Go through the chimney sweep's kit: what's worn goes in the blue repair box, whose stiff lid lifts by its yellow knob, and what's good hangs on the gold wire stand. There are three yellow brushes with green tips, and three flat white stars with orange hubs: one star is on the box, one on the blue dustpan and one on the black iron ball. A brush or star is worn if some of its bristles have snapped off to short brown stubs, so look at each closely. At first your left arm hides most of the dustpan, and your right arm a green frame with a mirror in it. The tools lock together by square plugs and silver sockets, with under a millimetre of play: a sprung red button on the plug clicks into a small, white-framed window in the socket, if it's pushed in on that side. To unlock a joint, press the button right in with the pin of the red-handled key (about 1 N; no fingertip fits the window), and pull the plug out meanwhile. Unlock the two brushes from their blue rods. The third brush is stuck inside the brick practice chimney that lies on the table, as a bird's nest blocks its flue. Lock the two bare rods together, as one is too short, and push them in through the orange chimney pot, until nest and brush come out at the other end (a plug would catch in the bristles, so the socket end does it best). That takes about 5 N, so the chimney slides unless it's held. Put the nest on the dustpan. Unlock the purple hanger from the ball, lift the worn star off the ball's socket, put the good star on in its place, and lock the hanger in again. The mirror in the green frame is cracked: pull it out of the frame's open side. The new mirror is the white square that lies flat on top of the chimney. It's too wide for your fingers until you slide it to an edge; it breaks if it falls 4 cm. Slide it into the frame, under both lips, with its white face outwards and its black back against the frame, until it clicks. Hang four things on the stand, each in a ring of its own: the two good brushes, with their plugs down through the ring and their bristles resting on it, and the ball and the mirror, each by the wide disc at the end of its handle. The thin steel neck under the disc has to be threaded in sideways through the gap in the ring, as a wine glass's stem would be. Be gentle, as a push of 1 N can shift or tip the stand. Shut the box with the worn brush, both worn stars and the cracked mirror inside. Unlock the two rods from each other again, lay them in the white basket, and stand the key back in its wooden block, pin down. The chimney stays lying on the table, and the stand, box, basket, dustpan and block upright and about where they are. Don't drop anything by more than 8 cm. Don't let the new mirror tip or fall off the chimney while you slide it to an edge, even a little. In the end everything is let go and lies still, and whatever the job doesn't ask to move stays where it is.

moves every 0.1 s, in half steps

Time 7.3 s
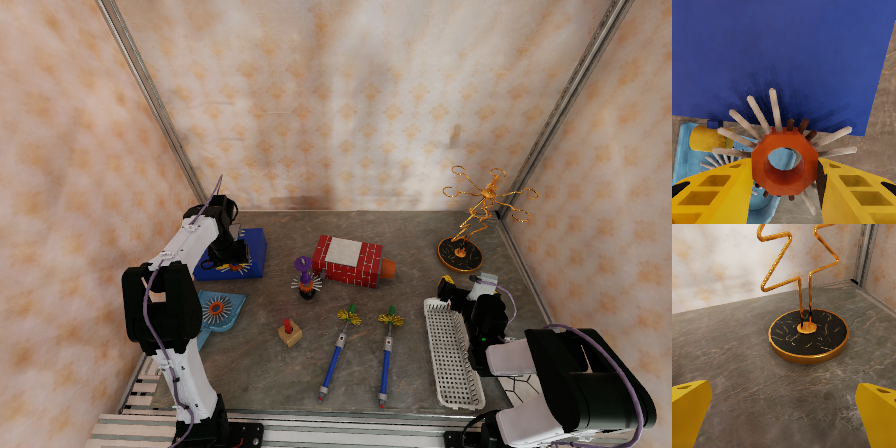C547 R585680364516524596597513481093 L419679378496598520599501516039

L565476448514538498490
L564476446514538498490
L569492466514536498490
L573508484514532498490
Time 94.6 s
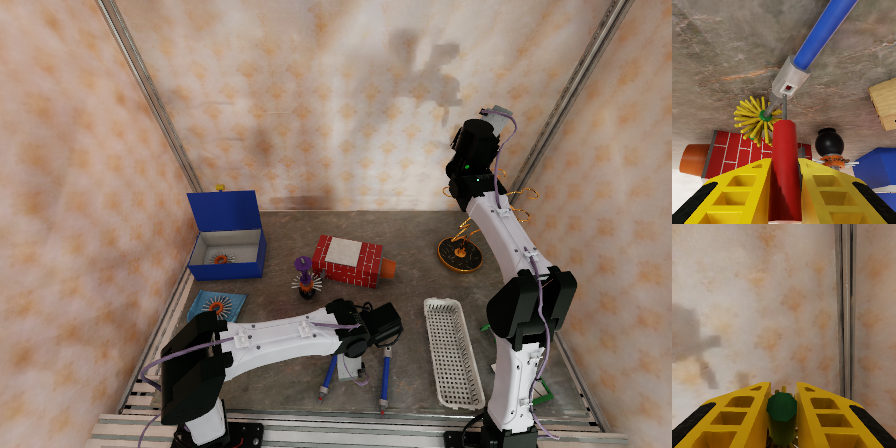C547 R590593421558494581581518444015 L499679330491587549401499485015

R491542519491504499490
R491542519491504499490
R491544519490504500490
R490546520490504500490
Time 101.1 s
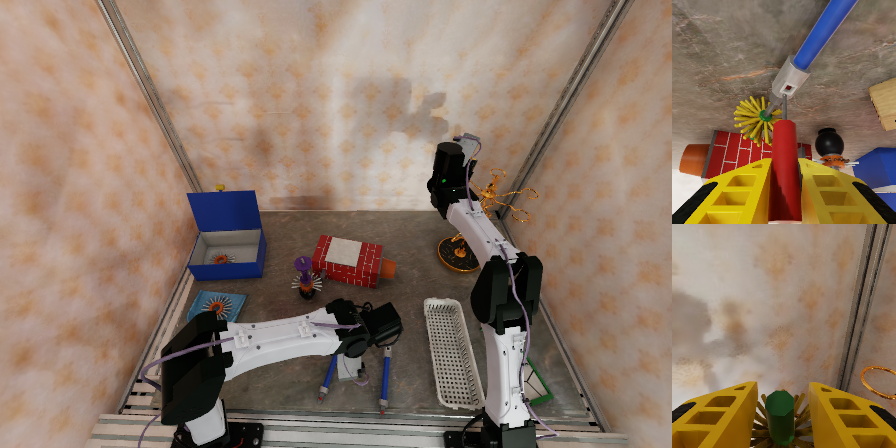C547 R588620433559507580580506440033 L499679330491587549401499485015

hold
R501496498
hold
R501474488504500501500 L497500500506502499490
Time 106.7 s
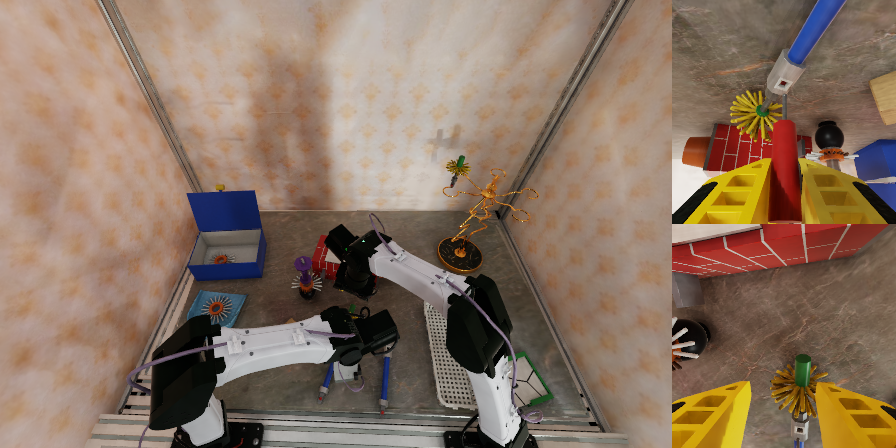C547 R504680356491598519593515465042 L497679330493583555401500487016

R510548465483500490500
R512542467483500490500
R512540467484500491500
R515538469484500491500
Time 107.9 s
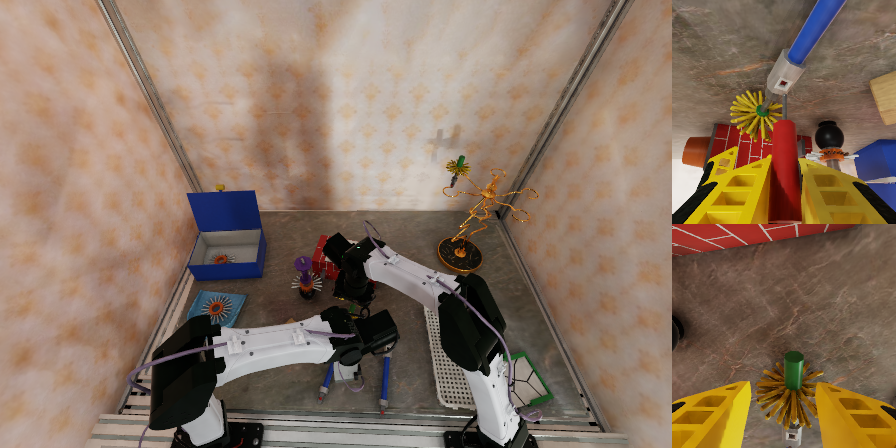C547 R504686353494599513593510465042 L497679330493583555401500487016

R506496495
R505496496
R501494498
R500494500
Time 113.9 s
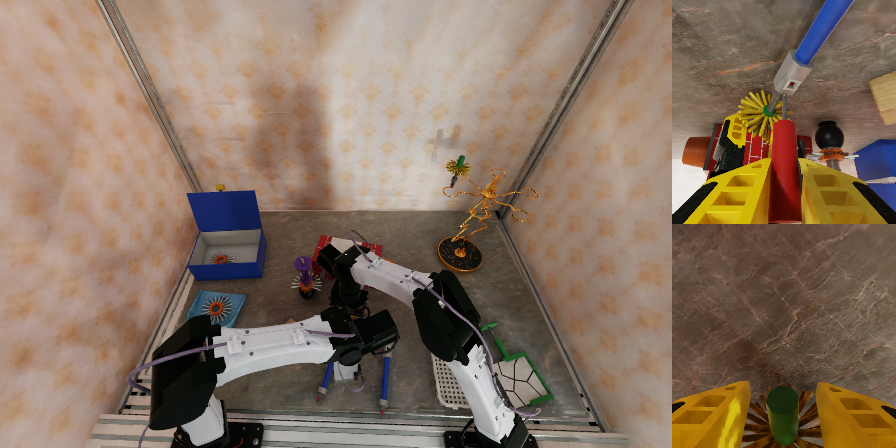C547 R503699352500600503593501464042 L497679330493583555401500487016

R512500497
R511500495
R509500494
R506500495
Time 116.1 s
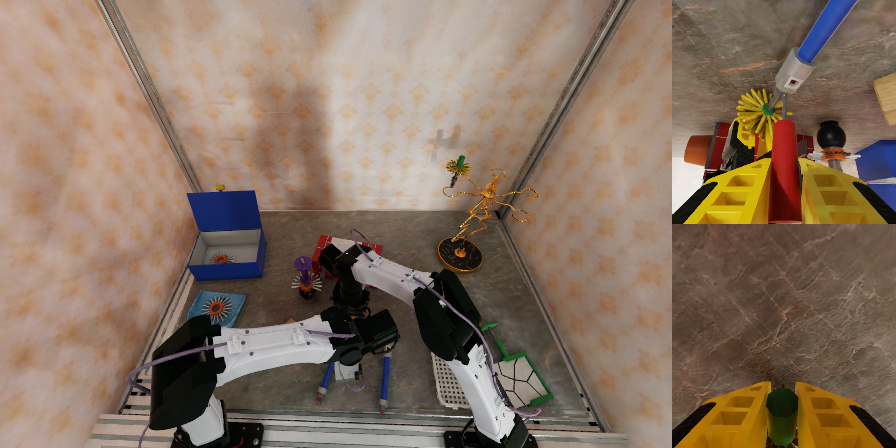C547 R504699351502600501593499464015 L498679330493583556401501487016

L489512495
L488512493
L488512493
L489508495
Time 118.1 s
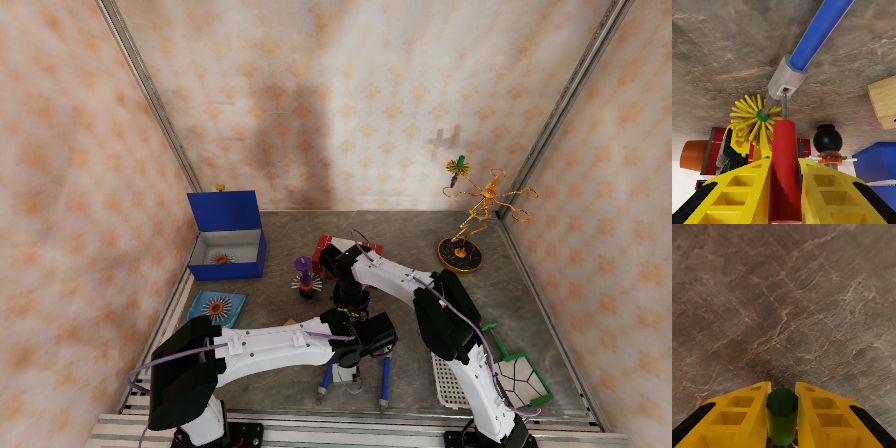C547 R504699351502600502593499464015 L497681329492583555401500487016

L500504500500500503490
L498508499
L498514499498500506490
L497518500498500506490
L497520500497500508490
L499524502497500510490
L497530500497500510490
L497534500496500512490
L497536500496500512490
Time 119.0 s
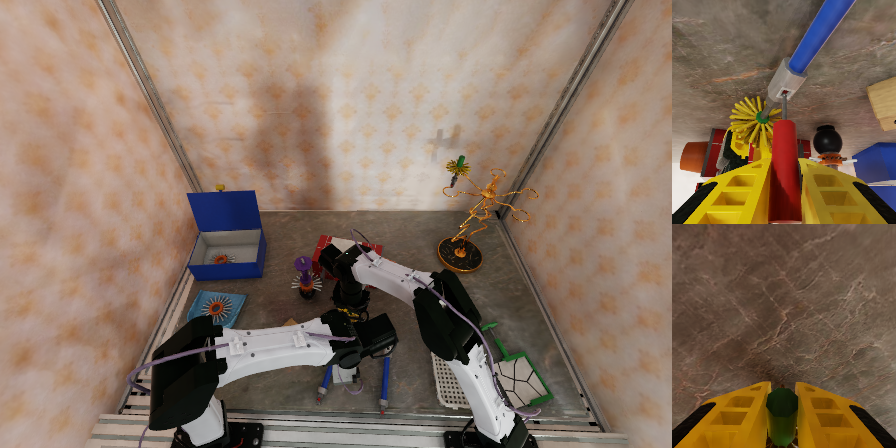C547 R504699351502600502593499464015 L497682329492583555401499487016

L496540502495500514490
L496540502495500514490
L494540501495500514490
L496544499494500515490
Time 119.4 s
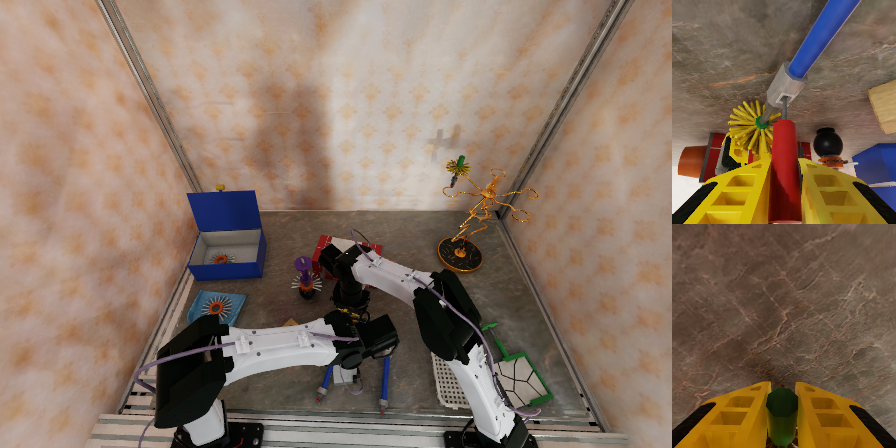C547 R504699351502600502593499464015 L497683329491583555401497487016

L494544498494500515490
L500500500500500500490
L500500500
hold
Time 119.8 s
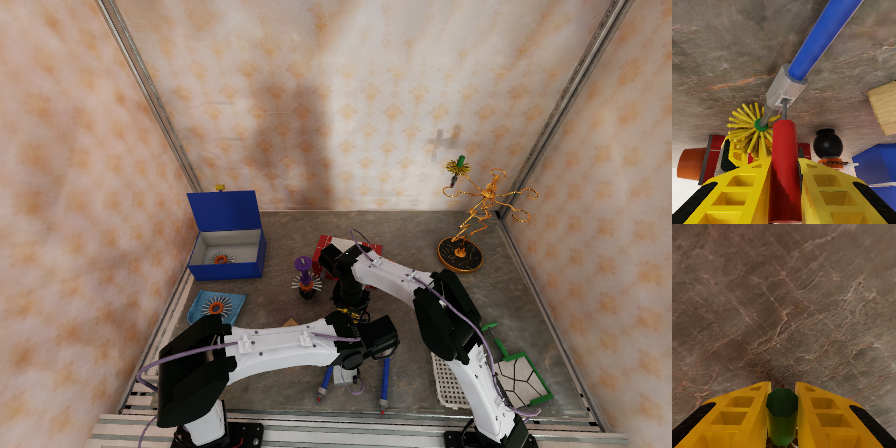C547 R504699351502600502593499464015 L497684329490583555401497487016

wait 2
R502498507
R505498511
R503498512
R505496516
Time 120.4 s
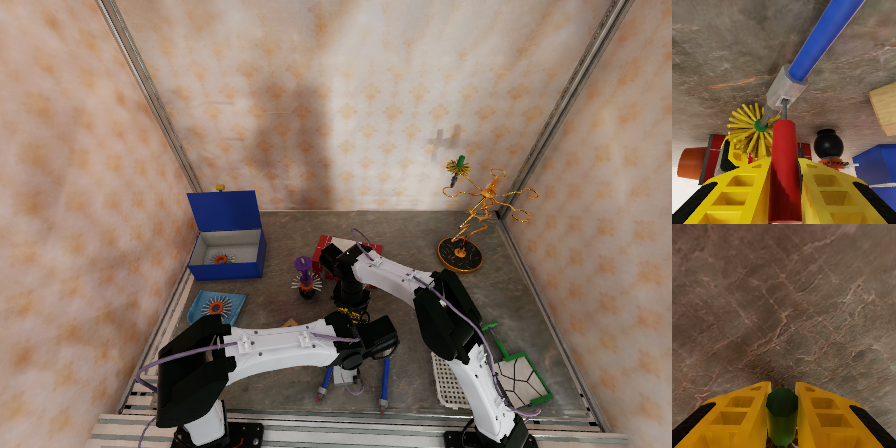C547 R505699352501600501593499464015 L497684329491583555401497487016

R507496520
R504496518
R503494520
R501494523
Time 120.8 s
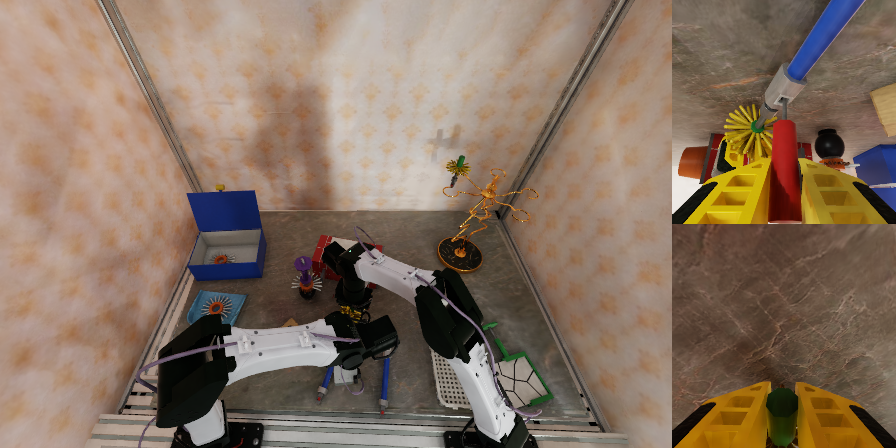C547 R506699353501600501593499464015 L497684329491583555401498487016

R499494522
R501492523
R502492521
R501492518
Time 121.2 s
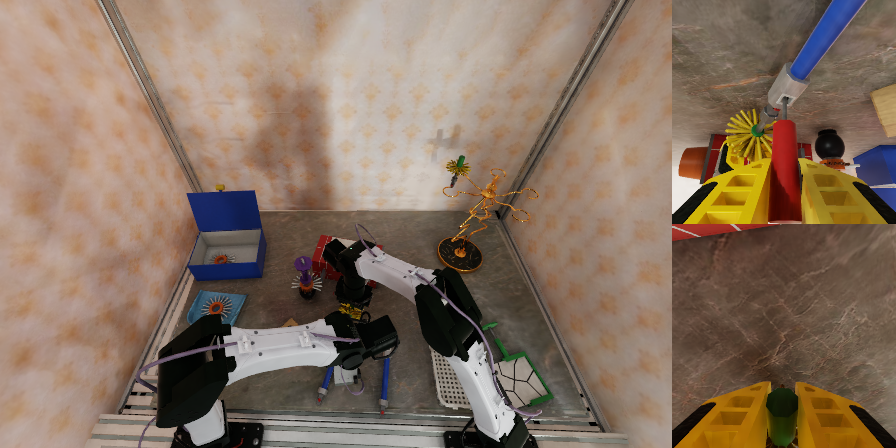C547 R506699355501600502593500464015 L497684329491583555401498487016

R505494521
R507494528
R506494526
R500500500
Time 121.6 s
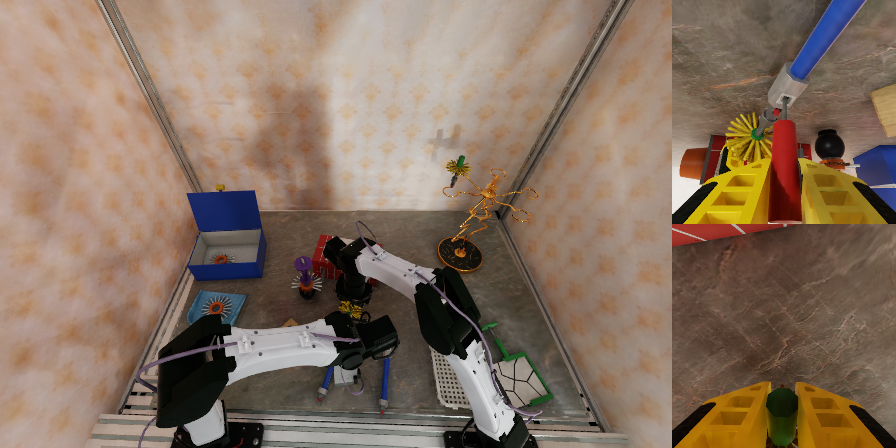C547 R506698357500600502593500464015 L497684329491583555401498487016

R500500500
hold
R498496503
R498496503
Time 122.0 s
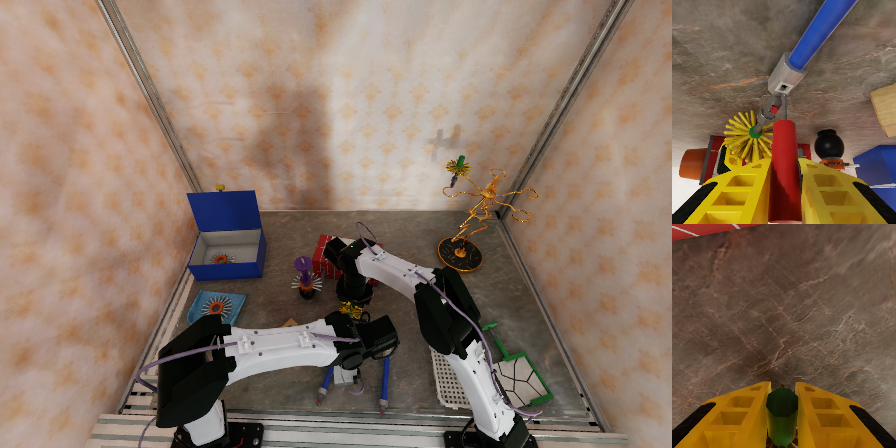C547 R506699356501600501593500464015 L497684329491583555401498487016

R494496495
R491496489
R489498485
R492498487
R489498482
R487498478
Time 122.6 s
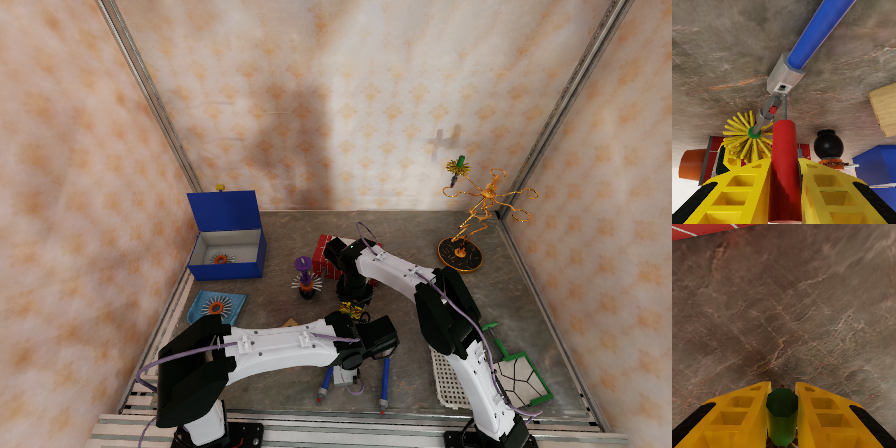C547 R507699356501600501593500464015 L497684329491583555401497487016

R483498473
R483498473
R485498479
R491496486
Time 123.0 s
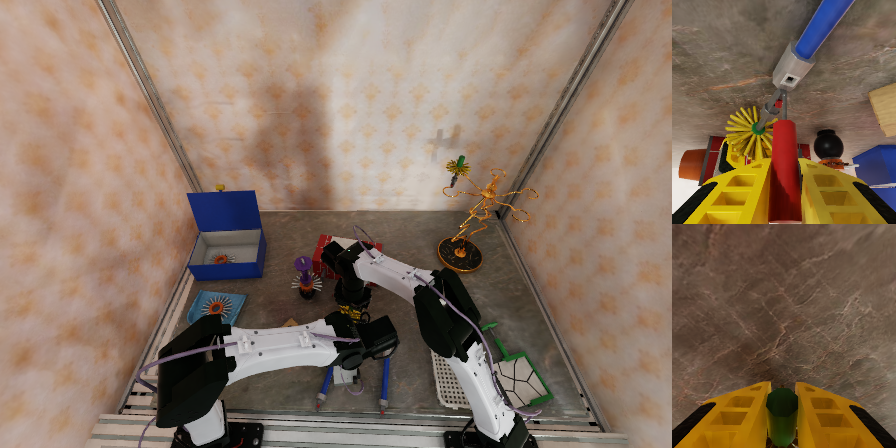C547 R505699353501600501593499464015 L497684329491583555401497487016

R493496490
R493496490
R493496490
R493496490
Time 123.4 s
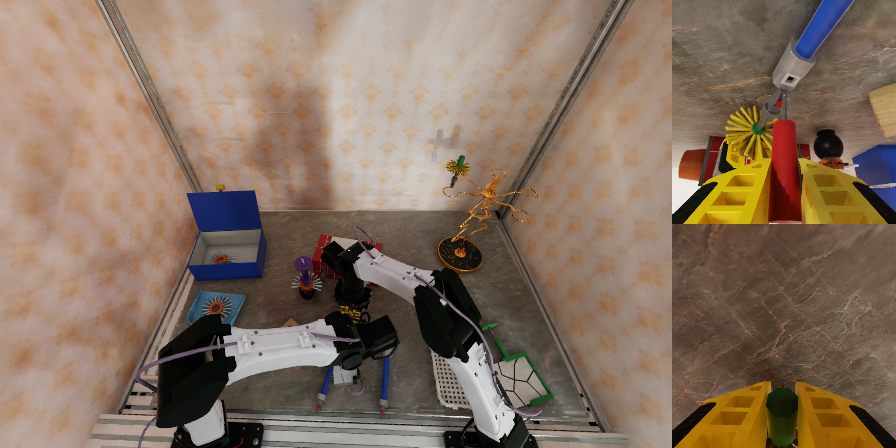C547 R505699353501600501593500464015 L497684329490583555401497487016

R493496492
R493496492
R493498492
R493498492
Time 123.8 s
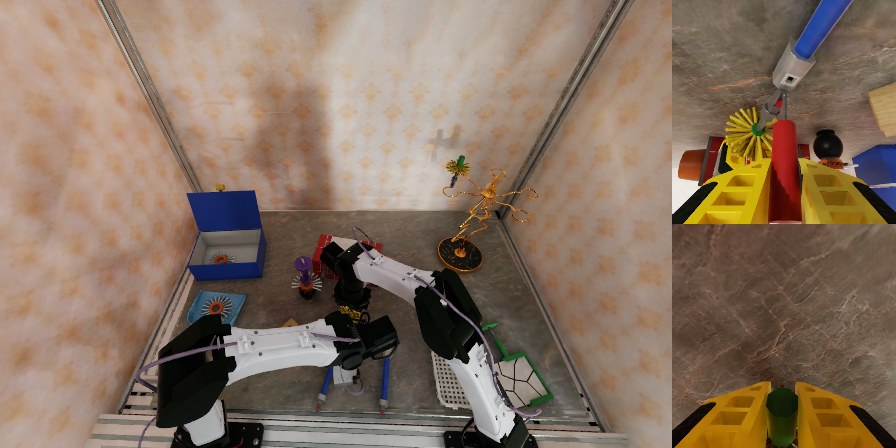C547 R505699353502600503593499464015 L497684329490583555401497487016

R495500494 L502492501
R495500494 L502484501502500497490
R495500494 L504476501503500492490
R495500494 L506468502504500491490
R495500494 L505470504504500491490
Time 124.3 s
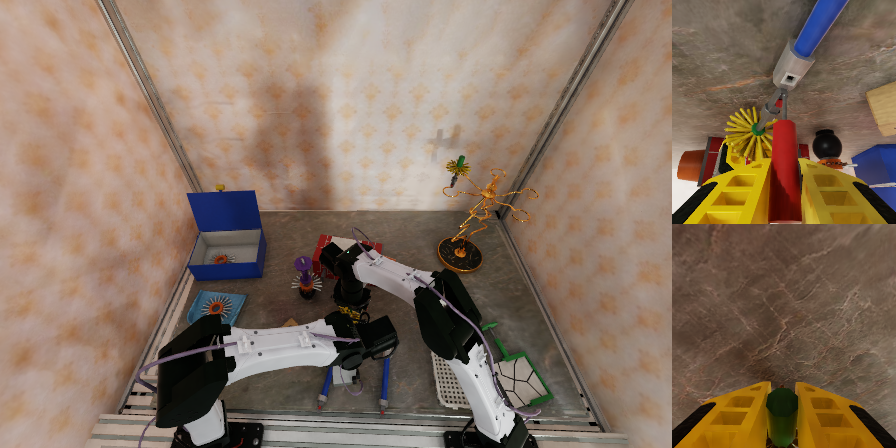C547 R504699352502600503593499464015 L496684329490583555401496487016

R496500495 L505470504504500491490
L508470503504500491490
R505500504 L508472503505500489490
R505500504 L508472503505500489490
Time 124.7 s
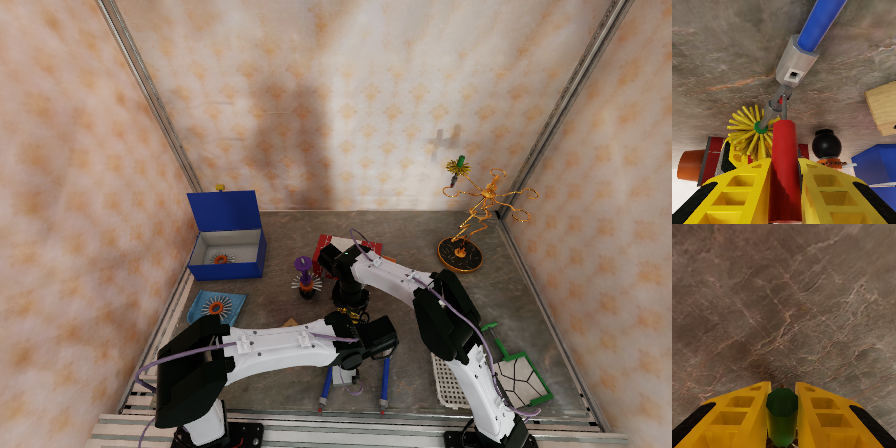C547 R504699352502600503593499464015 L496683329490583555401497487016

R505500504 L508472503505500489490
R505500504 L506474505504500491490
R505498506 L505484504502500494490
R505498506 L505492504
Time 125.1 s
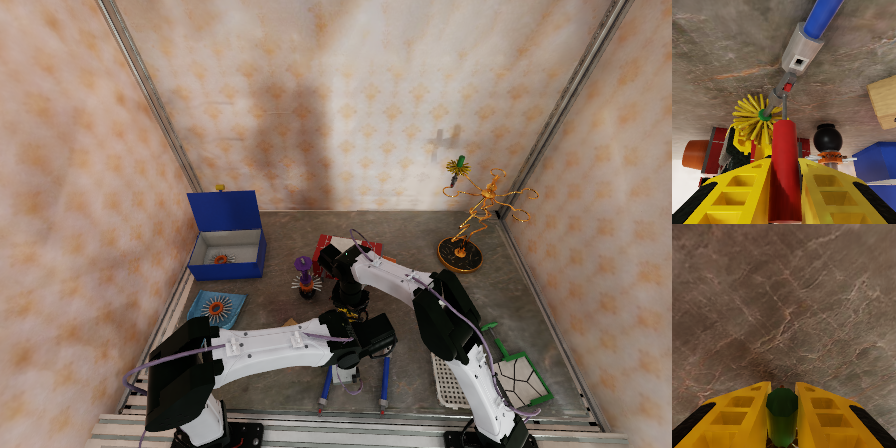C547 R504699351501600502593500464015 L497680329493583556401500487016

R503498502 L506496502
R503498502 L506496502
L506496502
L503498502
hold
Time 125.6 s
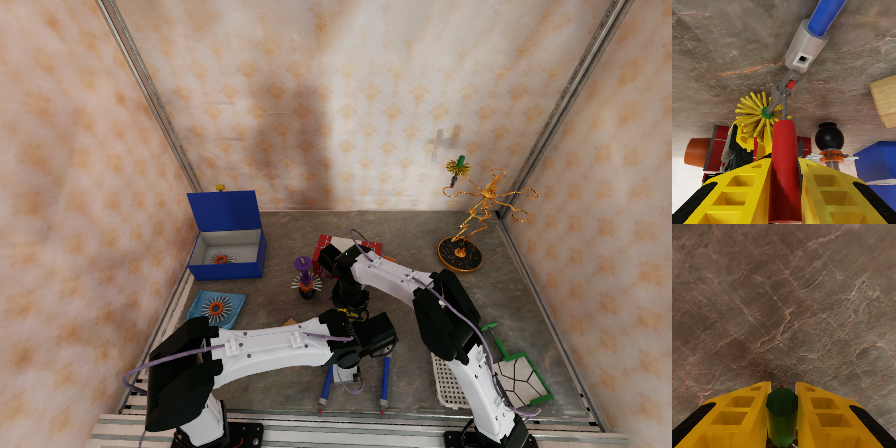C547 R504699351501600502593500464015 L497680329494582556401501487016

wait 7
L499504494
L497508490
L495508489
L494508491
L494508491
L493508492
L493508492
L492508494
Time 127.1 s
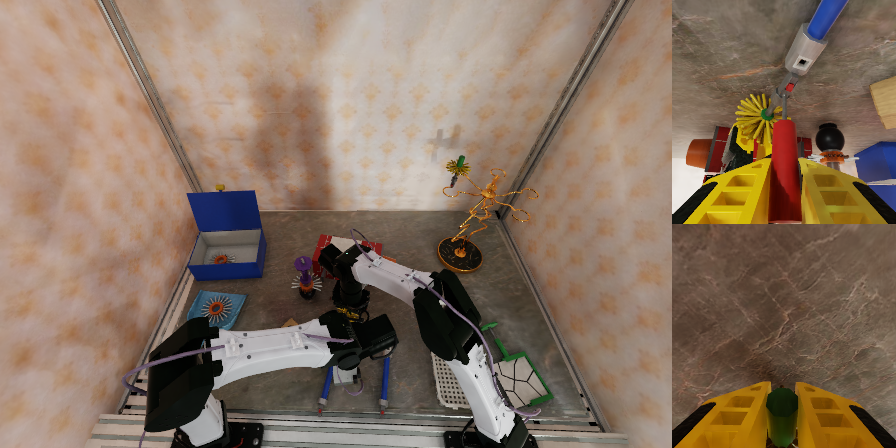C547 R504699351501600502593500464015 L497680328494583556401501488016

L494506495
L497502498
hold
hold
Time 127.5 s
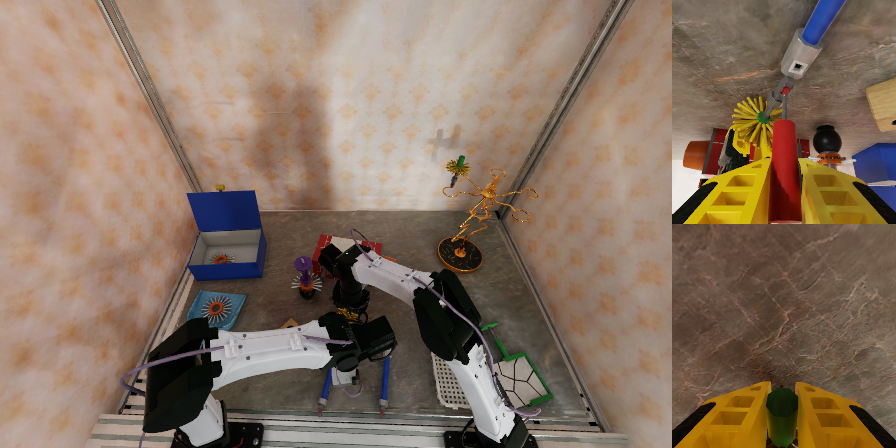C547 R504699351501600502593499464015 L496681328493583556401501487016

L497506500
L497510500500500503490
L497514500499500504490
L502514501499500504490
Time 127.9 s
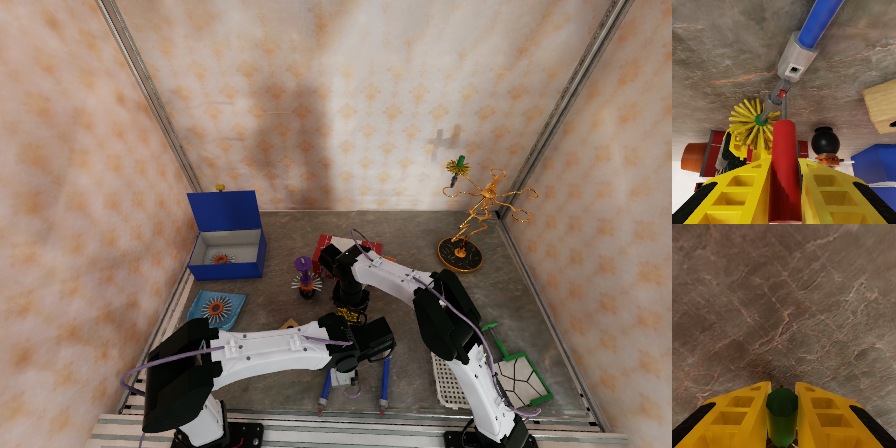C547 R504699351501600502593499464015 L496682327493583556401500487016

L502518501498500506490
L499522502499500509490
L499526502497500510490
L497530500496500512490
L497534500496500512490
L499536502496500512490
L499538502496500512490
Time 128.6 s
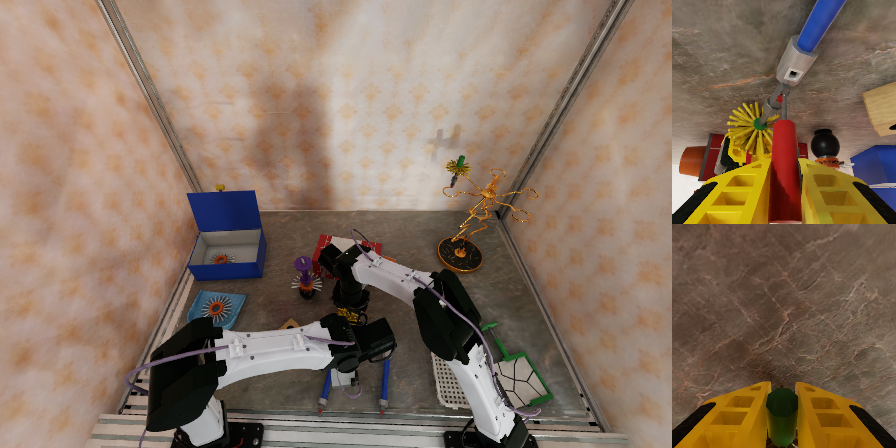C547 R504699351501600502593499464015 L496683327492583555401499487016

L497538500495500514490
L497538500497500515490
L496538499497500515490
L500500500500500500490
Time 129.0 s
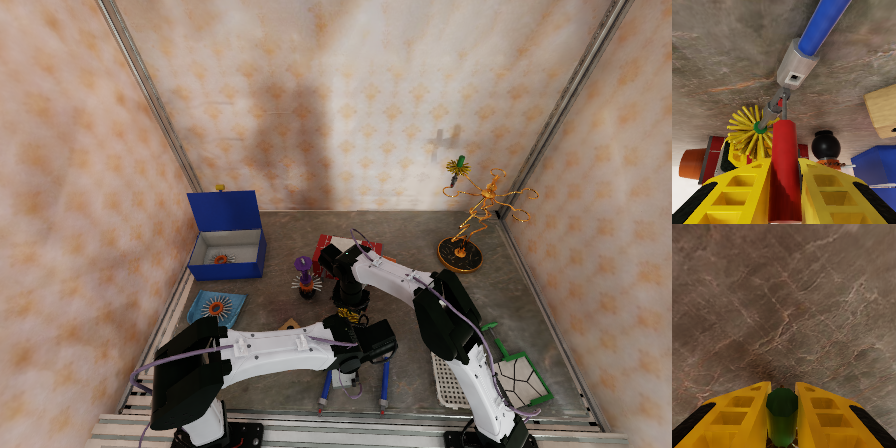C547 R504699352501600502593499464015 L496684328491583556401498487016

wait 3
R501498506
R502496511
R502496511
R504496515
R503494517
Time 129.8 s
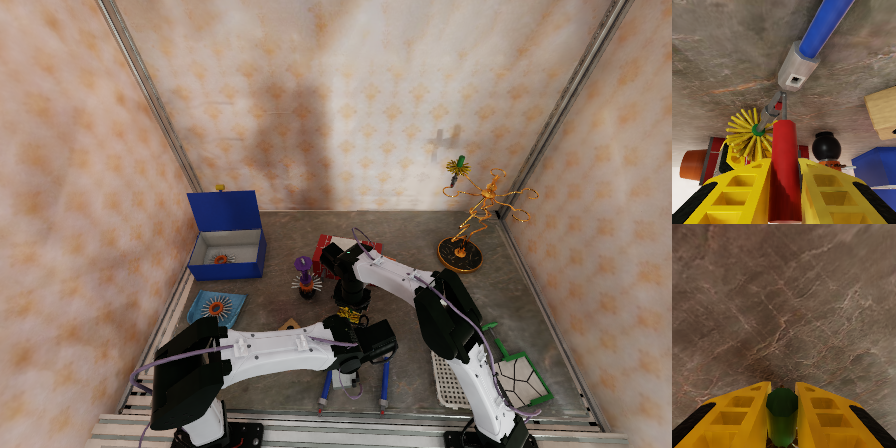C547 R505699353501600502593500464015 L496684327491583555401498487015

R501494516
R501496516
R504500515
R503502512
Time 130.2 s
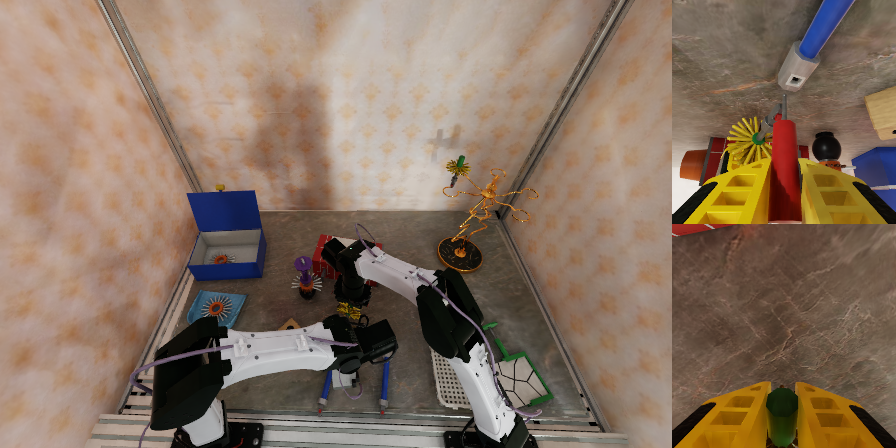C547 R505697356499600505593503464015 L496684327491583555401498487015

R507506510494500498490
R510512510491500496490
R509516504491500496490
R508518506491500496490
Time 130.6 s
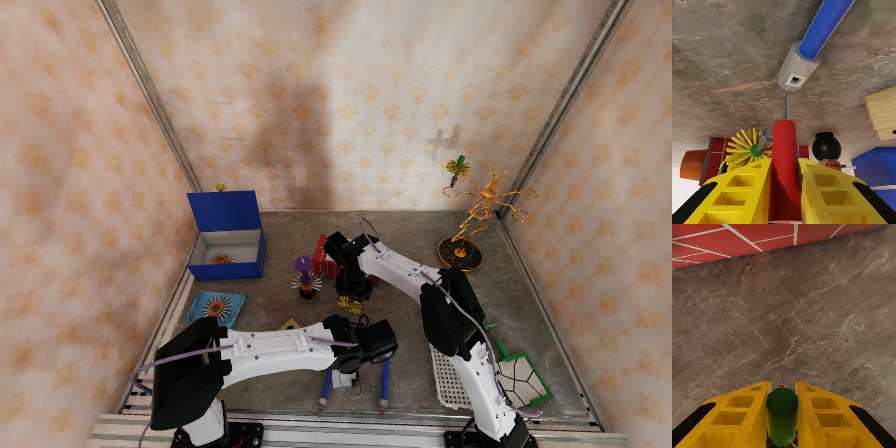C547 R506694359498600506593504463015 L496684327491583555401498487015

R508526503490498493490
R507526500490498493490
R506530499489498495490
R506536495488500493490
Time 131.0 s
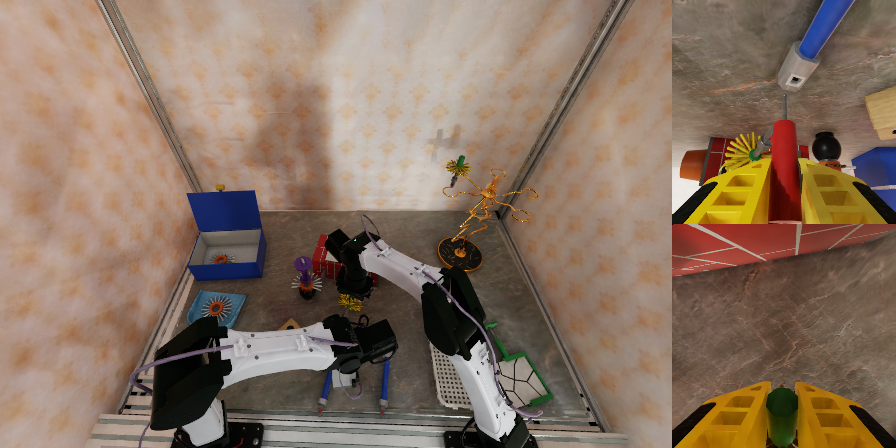C547 R506693360497600507593505464015 L496684327491583555401498487015

R505536494488500493490
R503536492488500493490
R503536492488500493490
R504532491489500495490
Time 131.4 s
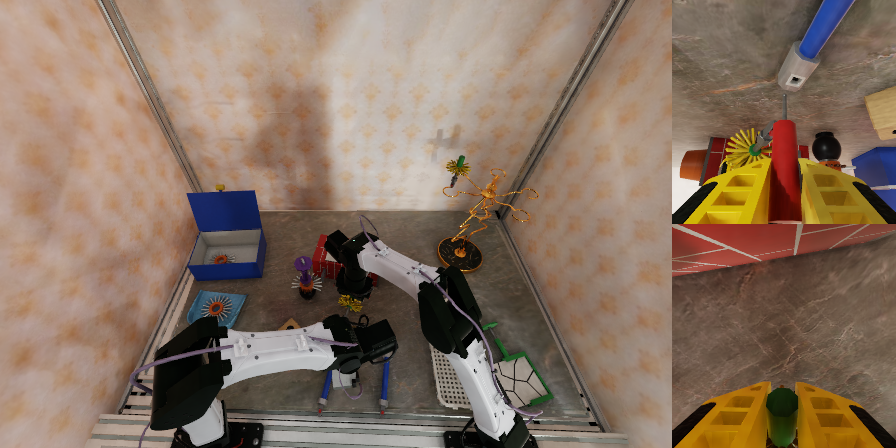C547 R506696360499600504593502464015 L496684327491583555401498487015

R504522491491500496490
R501506496
R500504497
R498504496
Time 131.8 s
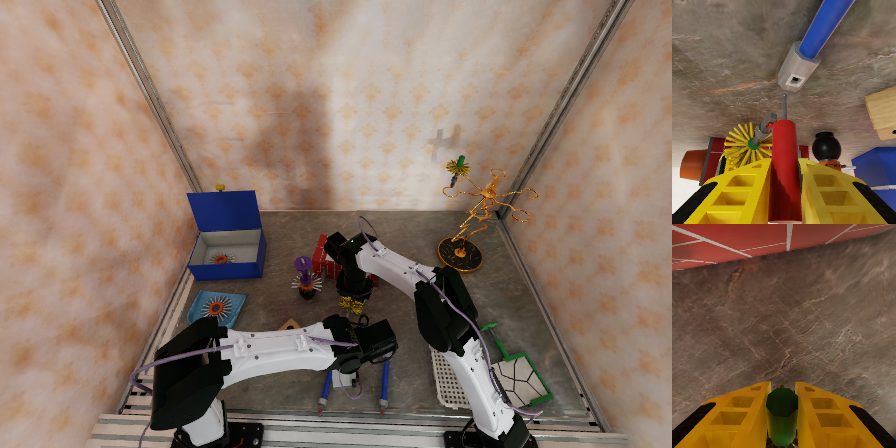C547 R507697359501600503593500464015 L496684327491583555401498487015

R498504496
R500504497
R500504497
R500504497
R500504497
R500504497
R500504497
R500504497
R500504497
R500504497
R500504497
hold
R500502497
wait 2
R497472500506500505490 L500468500
R495442504511500508490 L500434500
R509420491515500511490 L484428505498490499490
R523398479516500512490 L467432511497480498490
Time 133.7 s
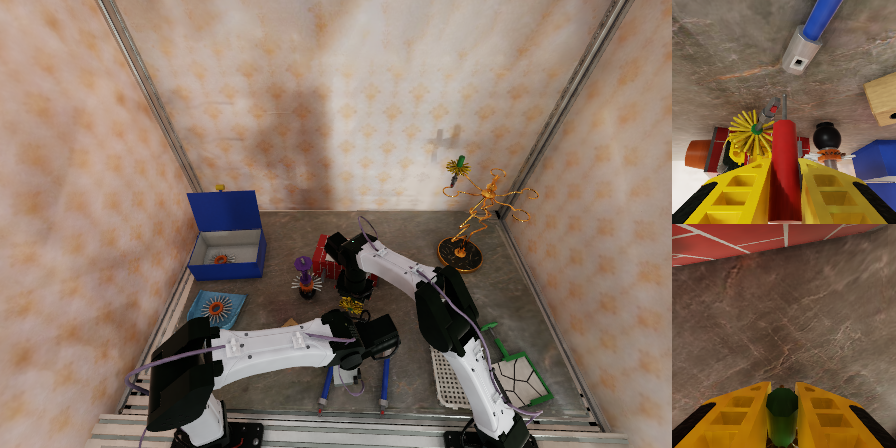C547 R507696358501600501593500464015 L497678328492583555401500486015

R527390480516500512490 L455458507496478499490
R538378495526500509490 L444478509492474501490
R550382502532500504490 L445484507490470497490
R566392498531498498490 L444486509488468496490
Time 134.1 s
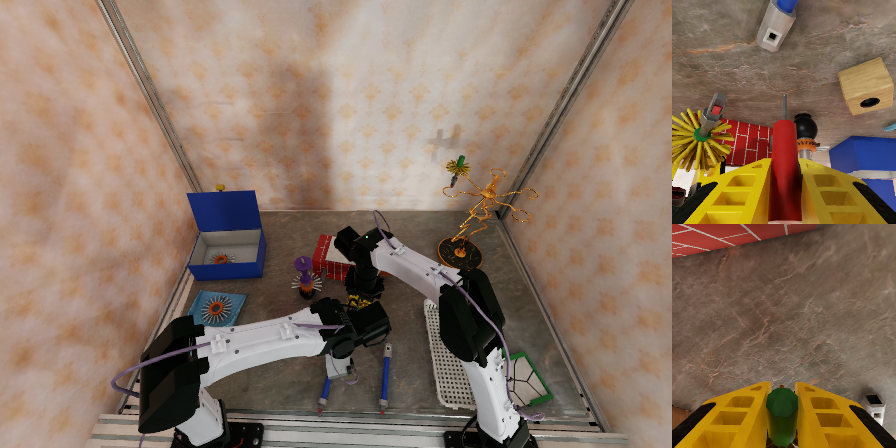C547 R513685354497600504593504463015 L489674331485584553403499474015

R570390509539498494490 L444488506488466493490
R576388521544498490490 L446490503486466495490
R582388527549500487490 L447490501486466492490
R564406527544500487490 L461492496486476495490
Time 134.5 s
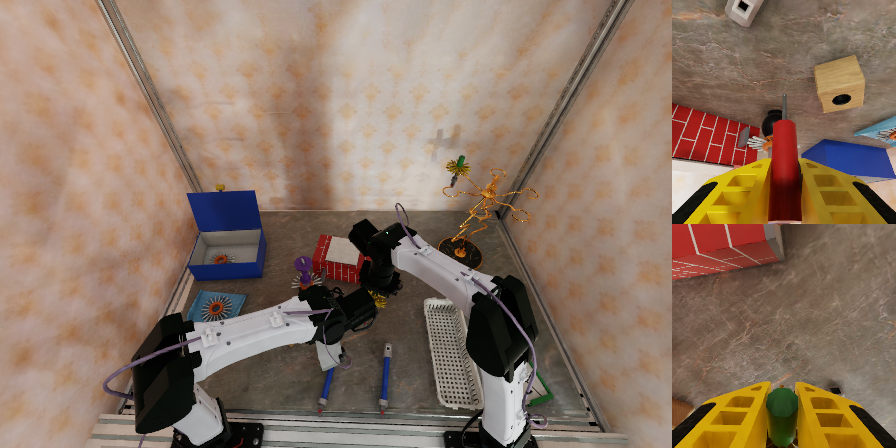C547 R522675354499599514593506464015 L481674333479586547409500459015

R565406530544500487490 L462492497488476493490
R568404530545500486490 L460492498488474493490
R580394529549500484490 L450492501486470492490
R566402528547500487490 L462492497488476493490
